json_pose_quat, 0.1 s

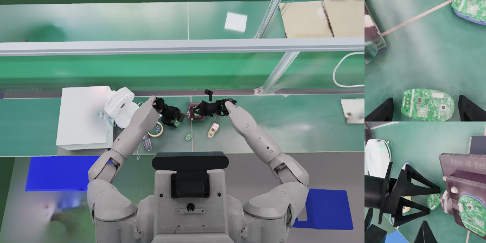R 527 -41 111, 15 76 -63, 4 -64 -77, 0. L 494 57 13, -21 -48 -85, -90 44 -3, 62. Camera 65 18 1337, 31 1 -95, 0 -100 -1
{"right": {"position": [0.527, -0.041, 0.111], "rotation": [0.425, -0.902, 0.015, -0.074], "gripper": 0.000}, "left": {"position": [0.494, 0.057, 0.013], "rotation": [0.223, 0.507, -0.818, 0.156], "gripper": 0.062}}

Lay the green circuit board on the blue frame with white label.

{"right": {"position": [0.526, -0.041, 0.111]}, "left": {"position": [0.494, 0.058, 0.010], "rotation": [0.218, 0.510, -0.817, 0.157], "gripper": 0.043}}
